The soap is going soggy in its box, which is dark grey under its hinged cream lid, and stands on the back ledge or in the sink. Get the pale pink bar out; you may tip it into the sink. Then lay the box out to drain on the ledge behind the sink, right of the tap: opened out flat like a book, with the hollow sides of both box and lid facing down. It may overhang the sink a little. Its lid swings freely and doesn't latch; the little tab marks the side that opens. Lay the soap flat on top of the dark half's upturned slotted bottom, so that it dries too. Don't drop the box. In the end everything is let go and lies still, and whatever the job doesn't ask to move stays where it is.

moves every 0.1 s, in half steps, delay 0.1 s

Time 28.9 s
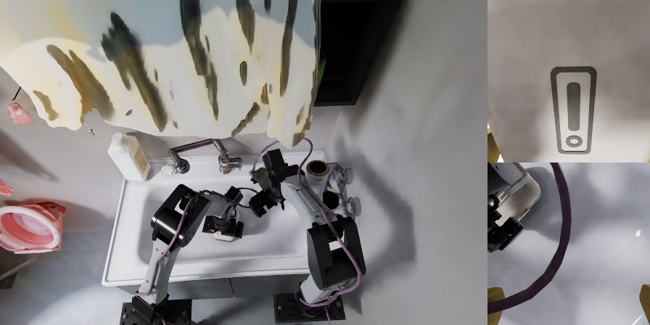C557 R517725357484597517579502562094 L477774346499600498598501481094

L502506500
hold
L500500500500500498477
L500500498498500498477
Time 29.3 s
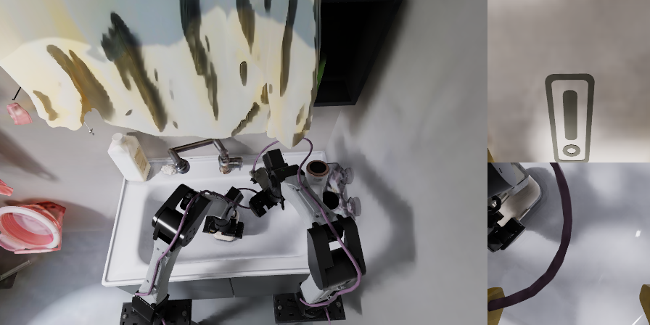C557 R517725357484597517579502562094 L477775346499600498598500481091

L500500498498500498481
L500500498498500500481
L500500498500500500481
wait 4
L500478500
L500458500
L503432504501502496490
L506408509502506489490
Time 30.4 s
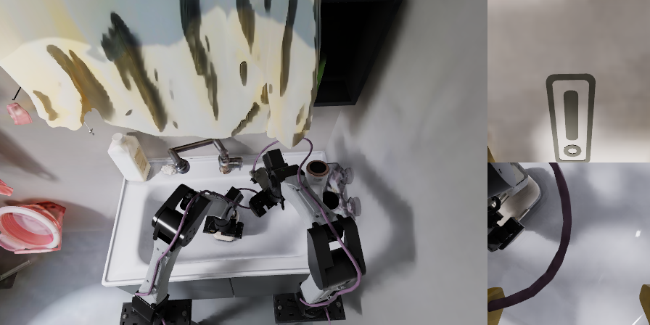C557 R517725357484597517579502562094 L477775346499600497598501481091

L518410531511518473490
L523424547517528462490
L523446557524540455490
L528458564531548449490
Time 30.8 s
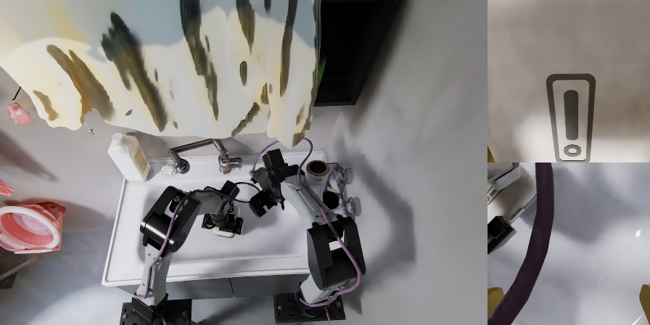C557 R517725357484597517579502562094 L477765348509600499596492475091

L536452573543554445490
L540440584553558444490
R488506510502508510500 L541426590563558444490
R474510523506516519500 L540416594569558447490
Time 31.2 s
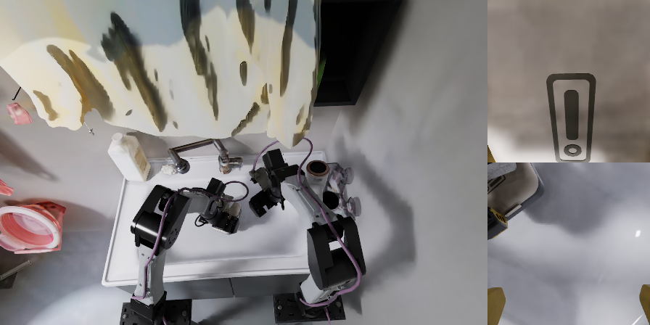C557 R517725357484597518579501561094 L477765354532594506584474452091

R452516539507530535500 L535408589576558451490
R436518550507538548500 L530402586581558455490
R425512559507544558500 L525396581584558458490
R418504564506546566500 L520388578588558461490
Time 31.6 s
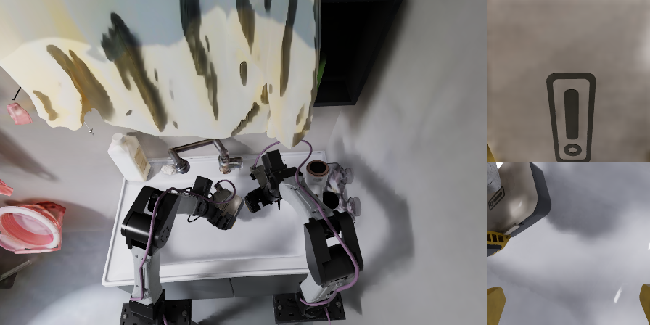C557 R511729363473593524587513548094 L477760361552583519566475429091

R414494563503546571500 L517384572591556465490
R412488563502542575500 L514378565596554468490
R412480555498538578500 L509374559598552472490
R414474550496534580500 L506372552599552476490
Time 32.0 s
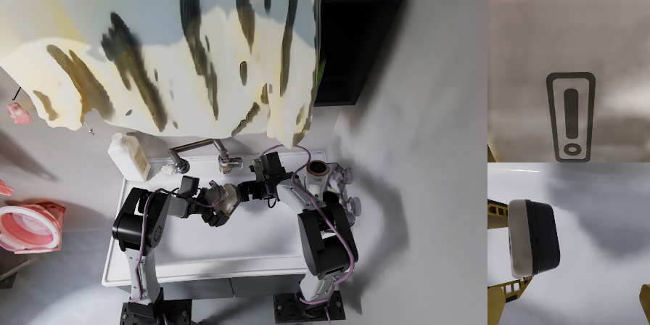C557 R502731370455584531588537529094 L475754366565570529549491413091

R416466542493530581500 L500370547602550481490
R417458538489526583500 L497368539605548483490
R421452525485518584500 L493370528605546487490
R424446516483512583500 L490370522606544489490
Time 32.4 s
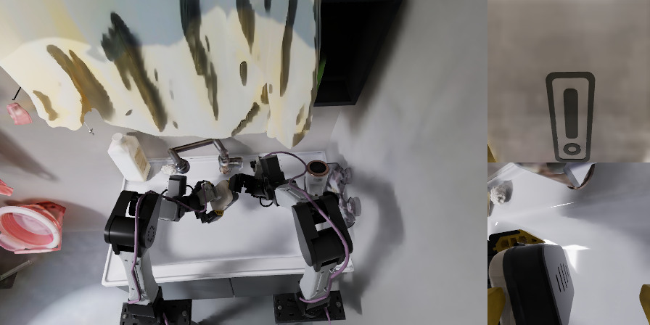C557 R492731375434566536573567509094 L472746370576553538533520408091

R429440503478506581500 L488372514608544492490
R433438492476500580500 L491368508611544496490
R438436475472492578500 L488370500611542498490
R444434463469484577500 L484376493610540502490
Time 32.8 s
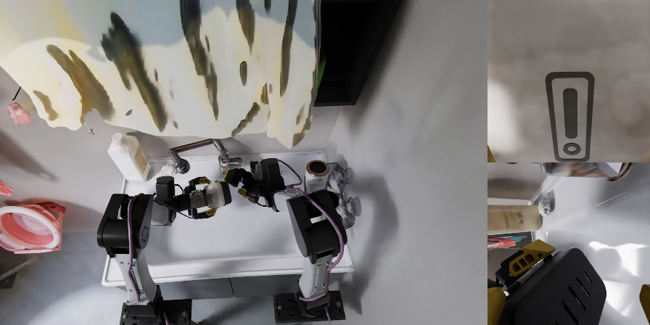C557 R483727375415541534540591491094 L468735371584534543519557420091

R452432450466476571500 L481382485609536504490
R460432440467470565500 L482388479607534507490
R470438436473468554500 L485398476597532507490
R476444437477468543500 L488408478587528508490
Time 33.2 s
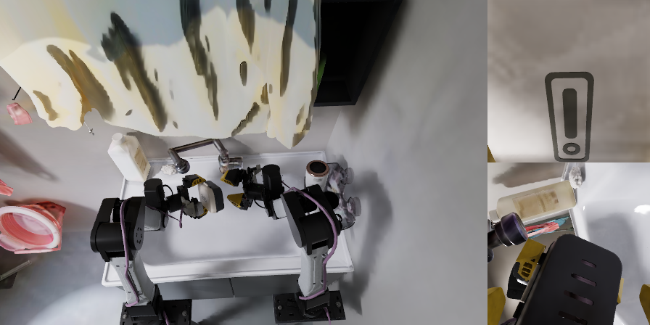C557 R478722369405521524514596474094 L464728369588521543510581442091

R483454454489476528500 L495422485566522506490
R488462470499482518500 L500436490549516503490
R490472481504488511500 L503446493535512502490
R494482487505492507500 L503454495527510501490
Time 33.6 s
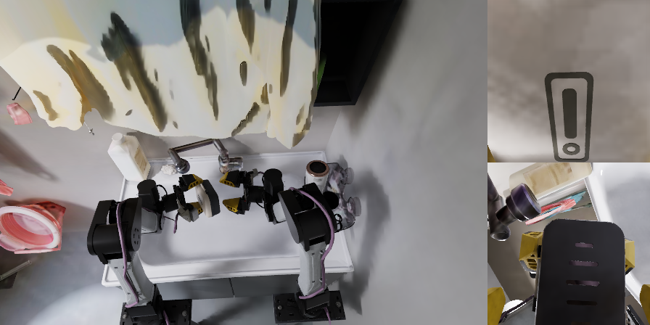C557 R476717364401508514503594466094 L463722367590513541504592461091

R494490489505492503500 L502458498523508502490
R494492489507494503500 L502458498523508502490
R494494491504494501500 L500464500518506501490
R497496494 L498476502512504500490
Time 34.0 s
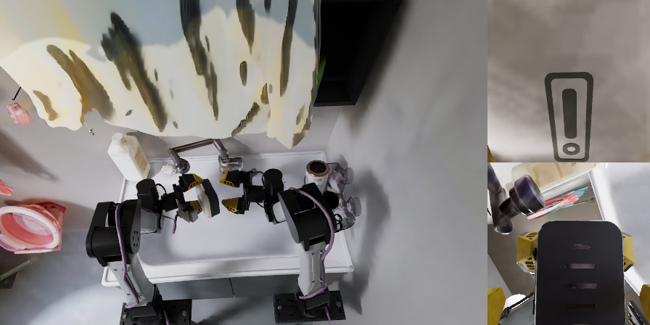C557 R475716363401507512503595468094 L463718366592511539502595468091

L499488504506502499490
L499494506
L499496506
L499498506
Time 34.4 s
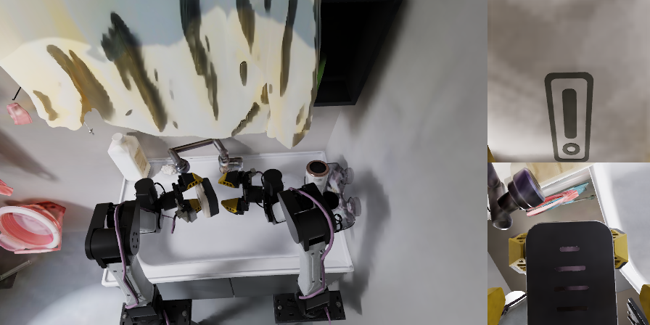C557 R475716362401506510503595468094 L463717366592509538502596472091

L499502504
L498504502
L500504502
L500504500
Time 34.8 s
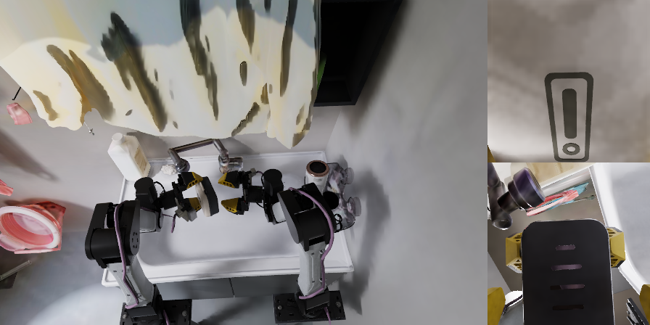C557 R475716362401506510503595468094 L463716366592509538502596472091

L500504500
L500504500
L500504500
L500504500
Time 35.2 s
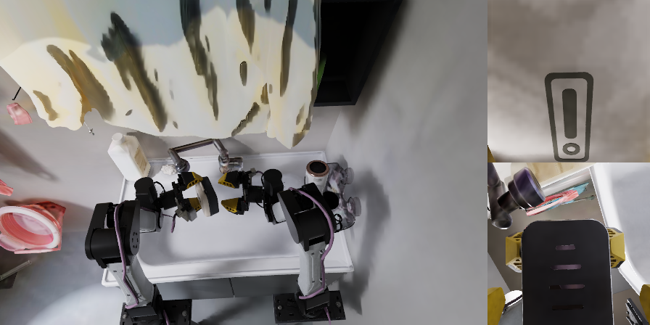C557 R475716362401506510503595468094 L463716366592509538502596472091

L498504500
R494494499 L500504500
R489490496 L500504500
R484486493 L500504500
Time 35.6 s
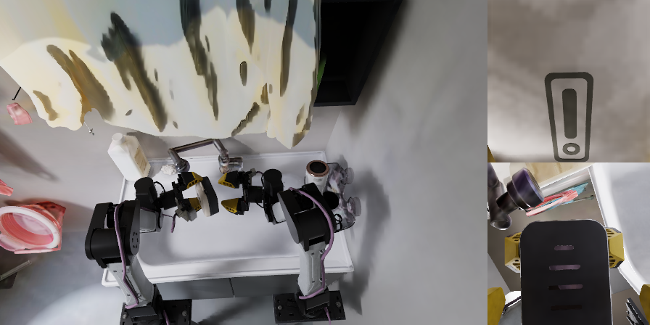C557 R475716362401507510503595468094 L463716366592509538502596472091

R480482489502502498500 L500504500
R487480494 L500504500
R493480497 L500504500
R498484500 L500504500
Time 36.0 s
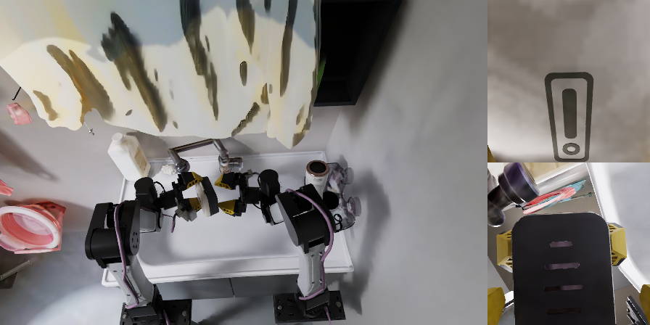C557 R473715360401508509505594467094 L463716366592509538502596472091

R500490500 L500504500
R500488500
R500488500
R500488498
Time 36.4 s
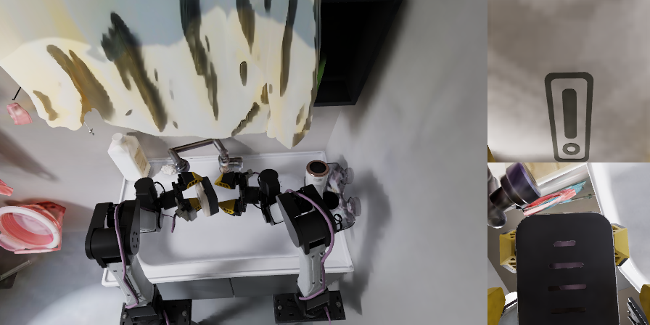C557 R473715361401508510504594467094 L463716367592509538503596471091

R500492498
hold
hold
hold
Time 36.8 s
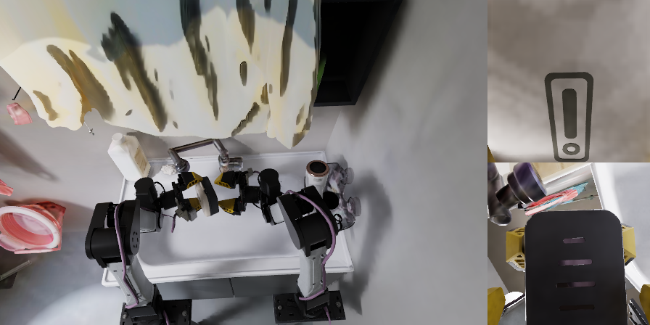C557 R473714361401508511504595468094 L463716367592509538503596471091

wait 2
R493500497
R489502494
R484502493
R483500495498500502500
R483498497
R488498500
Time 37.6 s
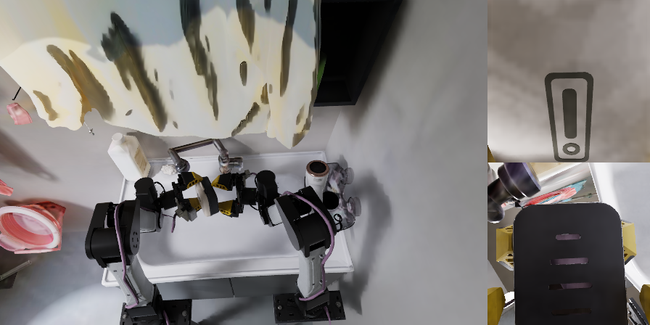C557 R470714359401508509505595468094 L463716367592509538503596471091

R488502500
R487504498
R492504499
R496506501
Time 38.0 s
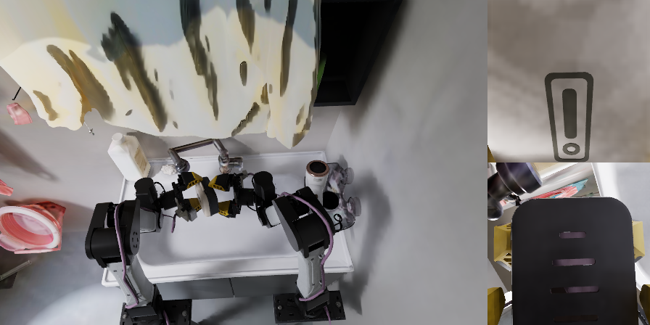C557 R468713358401508509504595469094 L463716367592509538503596471091

R499506504
R501506504
R501506504
R501506504
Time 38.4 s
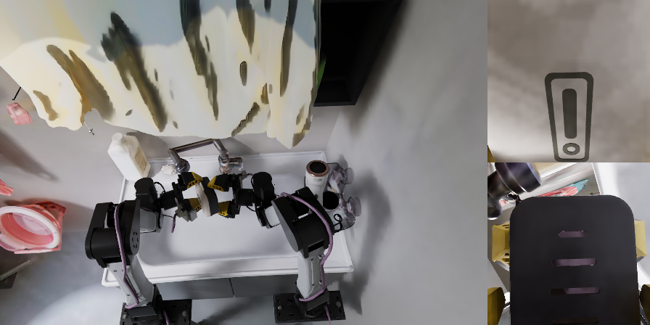C557 R468713358401508510504595469094 L463716367592509538503596471091

R501506504498500500466
R500508502498500500466
R501502504500500502478
R501502504500500500478
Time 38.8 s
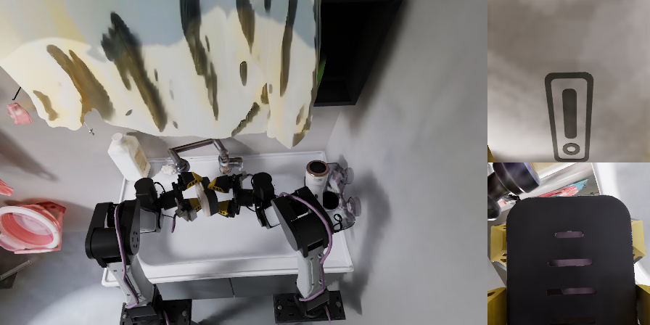C557 R467714358401507510504595468083 L463716367592509539503596471091

R501502504500500500478
hold
hold
hold
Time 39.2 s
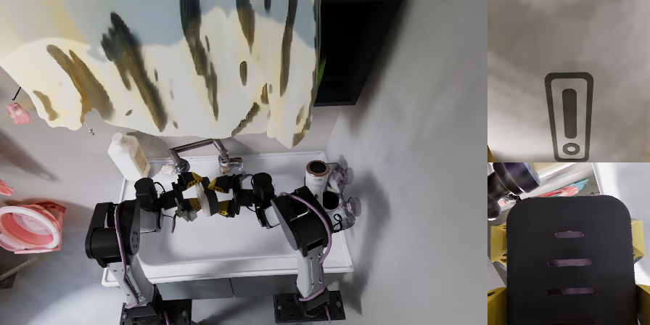C557 R467714358401507510504595468083 L463717367592509539502596471091

hold
L500498500500500500514
hold
hold
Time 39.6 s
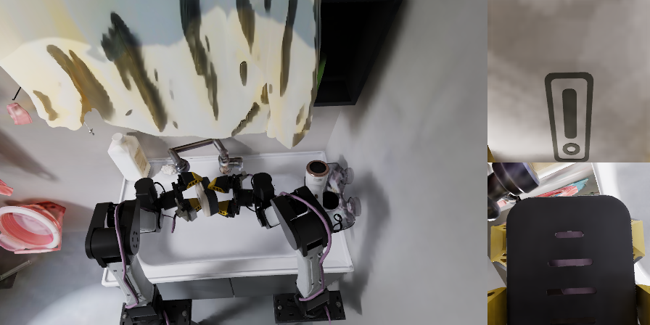C557 R467714358401507509504595468083 L463717367592509539502596471092

hold
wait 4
L487498494
L472496489
L450492483498498500500
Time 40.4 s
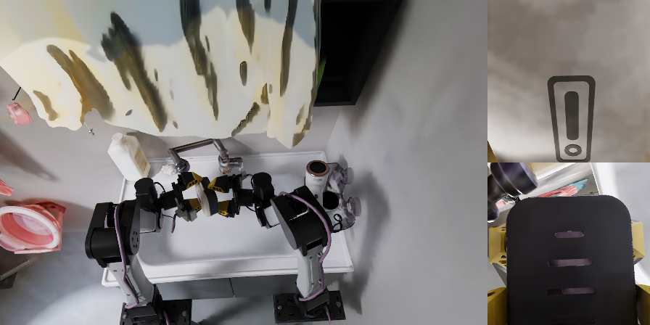C557 R467715358401507509504594467083 L462717366592509539503595470093

R500496500 L435488479498494500500
R506528499503506495490 L428486485487486498500
R514558499506510487490 L425486489479480498500
R524608498508518476490 L420488496466470494500
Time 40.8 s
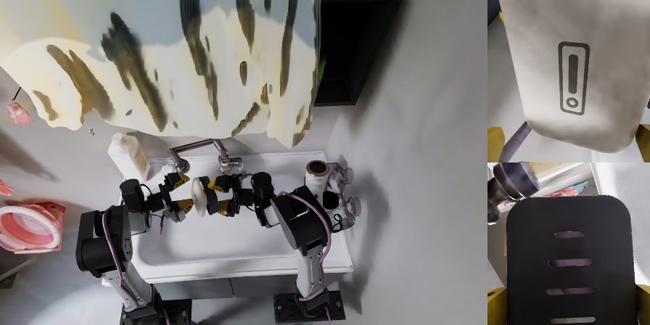C557 R468716359401508512504595470083 L449715365588511546506594466093

R533648494510524466490 L415488503459462489500
R535672492513528459490 L413484504455458486500
R535668493518530456490 L411486504450454485500
R528630497531524458490 L407492501448448481500
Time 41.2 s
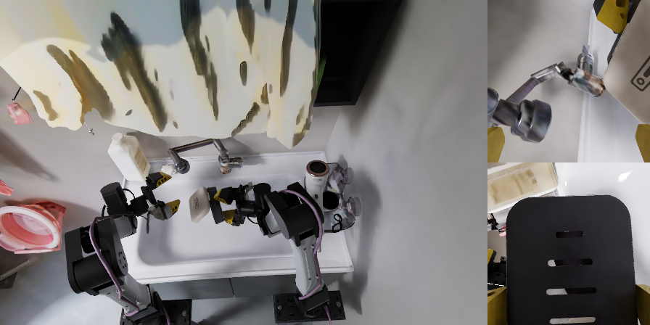C557 R473742358407528524520593469083 L436712364578516560519585452093

R520598500539518460490 L406494495445446480500
R513562506543510459490 L408498488447446477500
R514544508543506459490 L411500482449446477500
R515530505539502456490 L425500481455454478500
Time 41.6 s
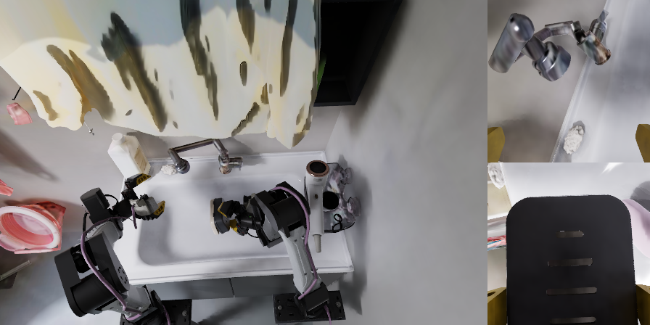C557 R475755358416541536538591483083 L422710362562525574542570442093

R518530499532500453490 L438502481462460481500
R524516496523500451490 L459502489473474487500
R528492497522498451490 L477502496482484493500
R535468500519498450490 L488500500491490498500
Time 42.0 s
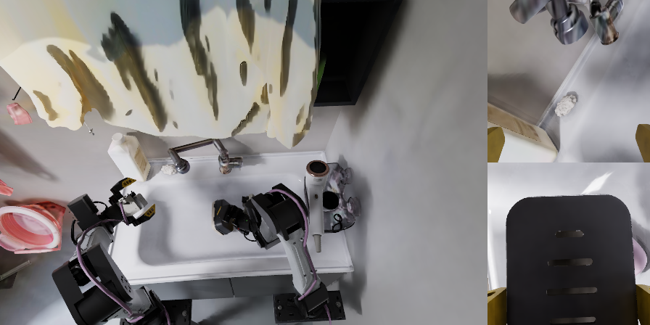C557 R478759359427554541558582495083 L415711359553532578556556439093

R540462497515498446490 L489496504496494501500
R547466489508498442490 L491492504
R550472485503498438490 L491492504
R554472486500498433490 L491492504
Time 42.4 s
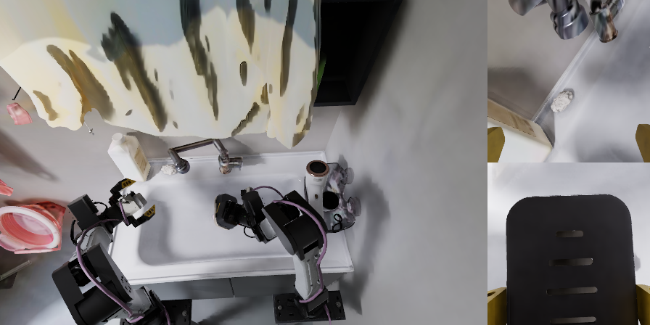C557 R482750360440566546575566503083 L415711359552533578557555439093

R561468487501498429490 L492492503
R568466485498500423490 L494496503
R578466484497502419490
R589464484497502415490
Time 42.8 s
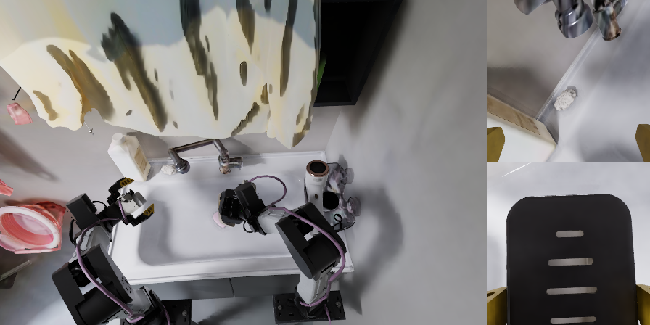C557 R488743362460578548590543506083 L414711360551534579557555440093

R596462482498502411490
R601456483497504409490
R601448483499504407490
R601440485499504407490
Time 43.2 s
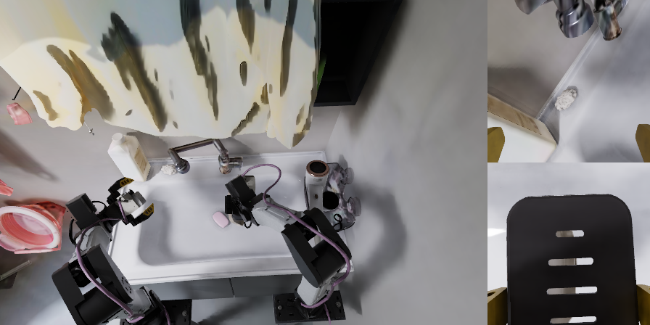C557 R499735362497587549600500507083 L414711360551534579557556440093

R603438487501504406490
R604440493500504413490
R603446497497504419490
R593452517496504454490
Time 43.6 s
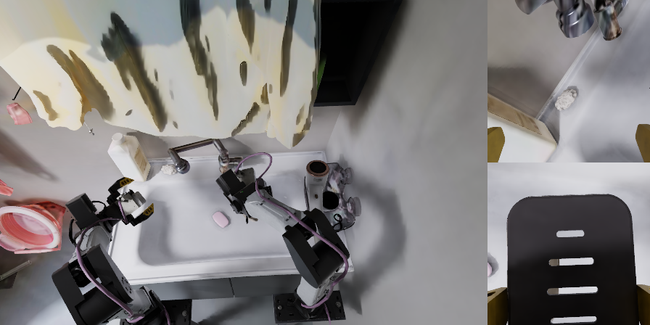C557 R508726364524582551595468507083 L414710360551534579557556440093

R582454538493504485490
R567456565495504517490
R544456581497500541490
R509468594499494551490
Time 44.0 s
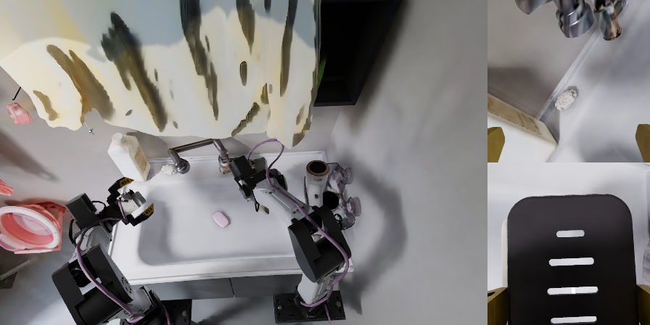C557 R521721371532582547592462504083 L414710360551534579557556440093

R486482602502492553490
R469502609499490549490
R465520608497492547490
R466522592495492542490
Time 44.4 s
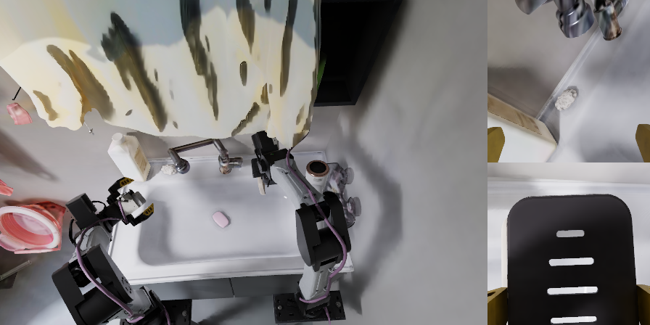C557 R522718389511587548599485504083 L414710360551534579557556440093

R474512578498494535490
R480502546500496524490
R482496524501498516490
R487498505500498510490
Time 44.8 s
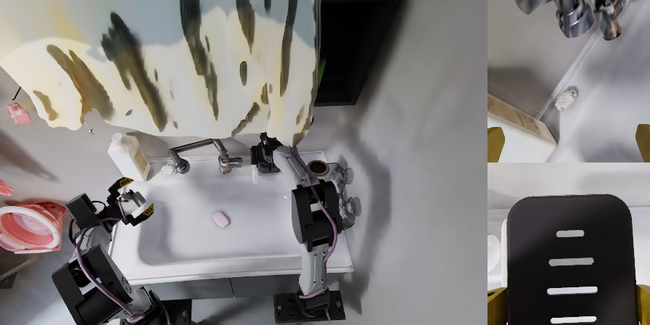C557 R520720400497588547600500506083 L414710360551534579557556440093

R491498504499500506490
R492500503
R494498503
hold
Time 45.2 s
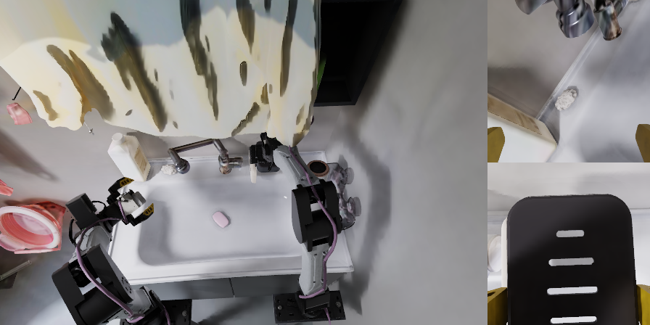C557 R518720401495588547600502507083 L414710360551534579557556440093

R498504500
hold
hold
hold
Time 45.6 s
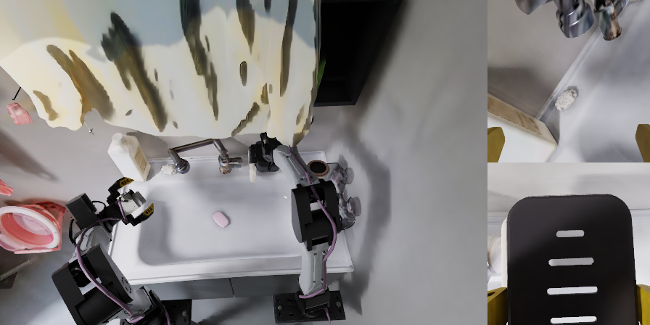C557 R518720401494588547600503507082 L414710360551534579557556440093

hold
hold
R502510500
R502520502
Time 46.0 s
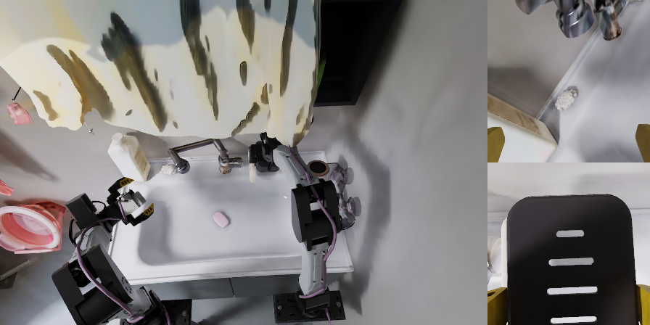C557 R518720401494588547600504506082 L414710360551534579557556440093

R505528503
R505534503
R509530502
R510526500
R516522499
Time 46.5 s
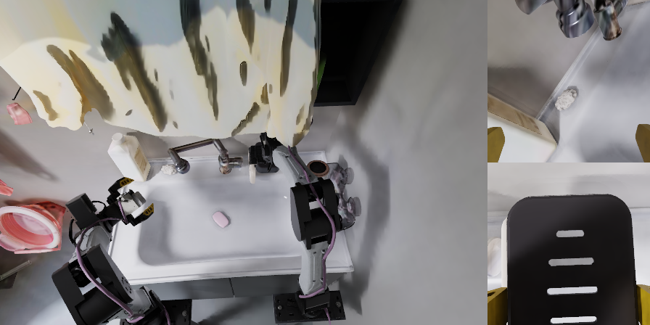C557 R518723401494588546600504506082 L414710360551534579557556440093

R520522500
R528524499
R536522499
R542528498
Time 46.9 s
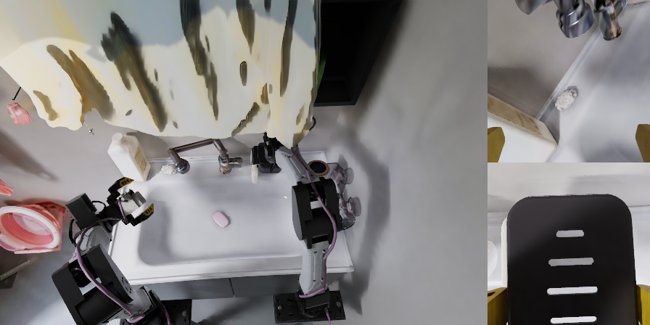C557 R522724402493588547600505504082 L414710360551534579557556440093

R546534496501496494490
R545548492498496490490
R540558486498494488490
R530574484496494489490
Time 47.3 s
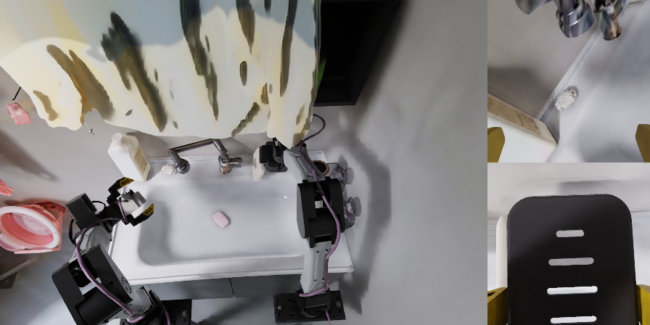C557 R530727404495587549600504503082 L414711360551534579557556440093

R518582487496494491490
R511560496499496494490
R508550499501496494490
R506540501503496495490
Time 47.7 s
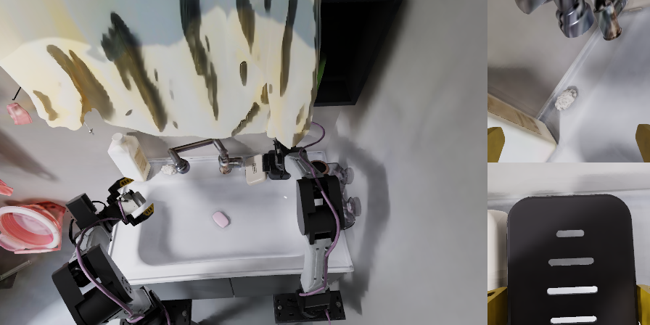C557 R530736401496589546600503504082 L414711360551534579557556440093

R506542501503496495490
R506546497
R505544495
R505538495
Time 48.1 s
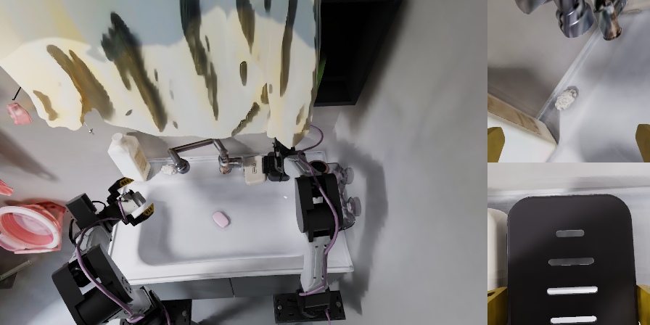C557 R530741402495588546600503505082 L414711360551534579557556440093

R503530495
R503530495
R503532493
R503532493
